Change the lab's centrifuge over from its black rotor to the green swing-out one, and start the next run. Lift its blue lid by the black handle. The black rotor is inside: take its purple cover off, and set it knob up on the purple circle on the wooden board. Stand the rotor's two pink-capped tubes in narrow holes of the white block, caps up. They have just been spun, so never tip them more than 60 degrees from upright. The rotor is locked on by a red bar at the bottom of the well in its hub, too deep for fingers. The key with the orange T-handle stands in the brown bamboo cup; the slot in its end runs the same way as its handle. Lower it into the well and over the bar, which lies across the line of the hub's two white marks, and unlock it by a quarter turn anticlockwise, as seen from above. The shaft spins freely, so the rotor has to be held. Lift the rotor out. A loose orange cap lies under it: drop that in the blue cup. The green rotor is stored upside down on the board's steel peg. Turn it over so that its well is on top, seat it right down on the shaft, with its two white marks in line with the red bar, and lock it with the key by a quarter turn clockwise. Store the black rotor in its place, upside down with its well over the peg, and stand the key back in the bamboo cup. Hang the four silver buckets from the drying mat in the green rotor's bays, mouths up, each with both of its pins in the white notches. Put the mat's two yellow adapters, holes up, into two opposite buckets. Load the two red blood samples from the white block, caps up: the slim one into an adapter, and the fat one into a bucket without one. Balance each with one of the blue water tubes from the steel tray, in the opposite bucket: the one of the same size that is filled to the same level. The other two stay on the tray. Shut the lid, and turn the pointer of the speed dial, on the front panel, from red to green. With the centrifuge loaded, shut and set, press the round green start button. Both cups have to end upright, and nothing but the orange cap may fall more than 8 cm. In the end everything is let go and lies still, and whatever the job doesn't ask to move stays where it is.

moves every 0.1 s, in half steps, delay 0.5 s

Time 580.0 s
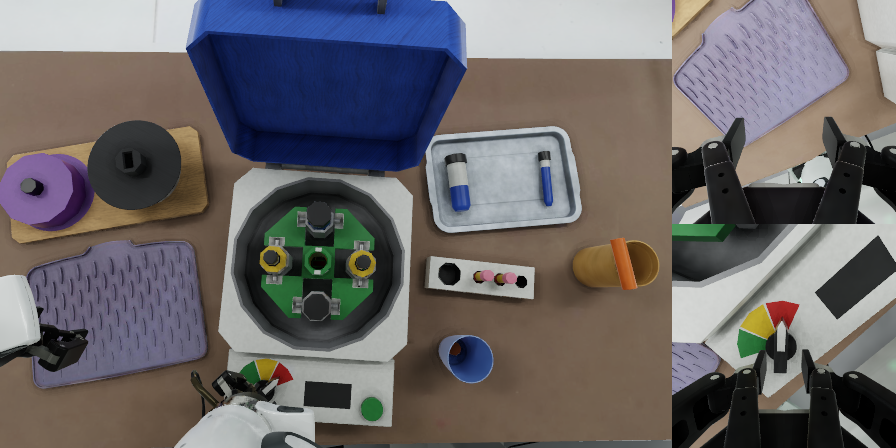C580 R473679208500600500570500428036e575580153 L410647236500600499591500458064e400578117

R493502504
R493502504
R493502502
R495502503
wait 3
R503498497
R503506497
R503514497
R503520497
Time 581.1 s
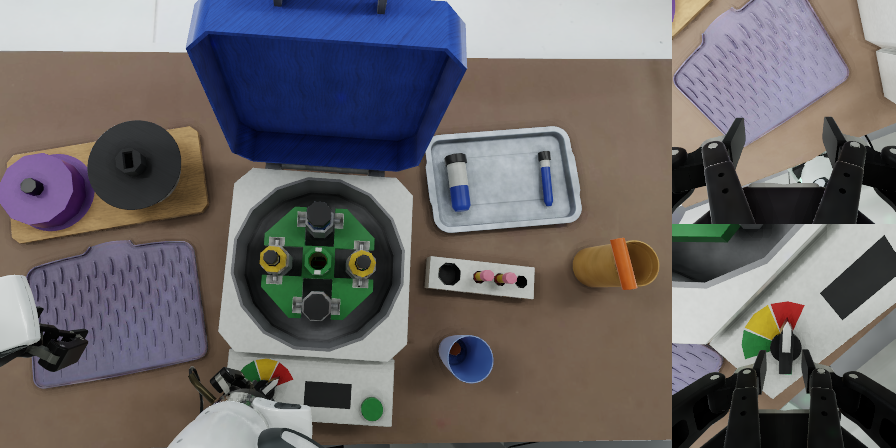C580 R472679208500600501570500428036e574581153 L410647236500600499591500458064e400578117

R503524497500502500500
R503526497
R502526499
R503526497
R503520497
R503516495
R503510495
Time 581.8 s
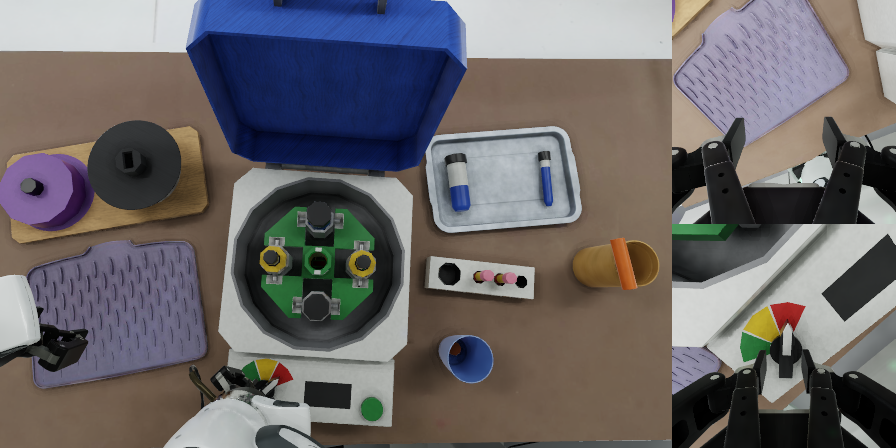C580 R472682208501600500570499428036e573581153 L410647236500600499591500458064e400578117

R503506495
R505506495
R505506495
R506506493
R506502493
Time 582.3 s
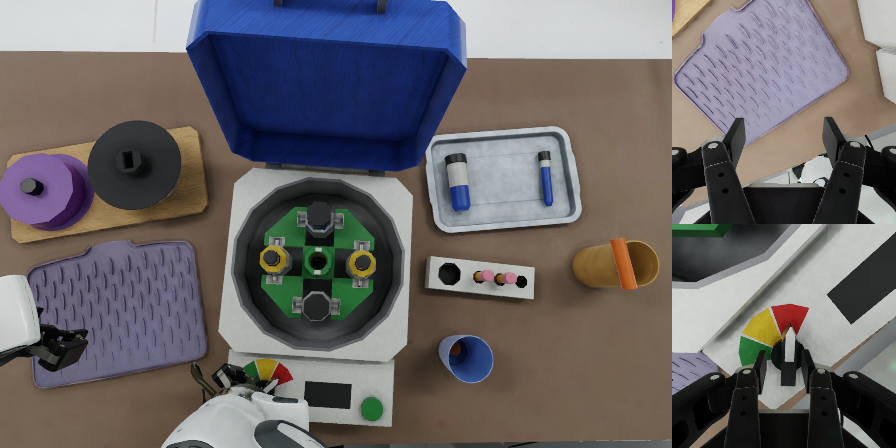C580 R472684209502600500570499428036e572582154 L410647236500600499591500458064e400578117

R506496493
R504492493
R503492495
R503492495
R503494495
